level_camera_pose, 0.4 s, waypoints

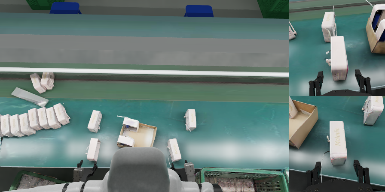R 218 1145 131, -16 58 80, 98 0 20, 71. L -293 1155 137, 9 44 89, 99 0 -11, 71. Camera 1258, 2 90 44, 100 -2 0
R554786283484558580598500520071 L427789284509544589599500489071

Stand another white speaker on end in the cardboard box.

R554794290484558580598500519072 L427789284509544589599500490072
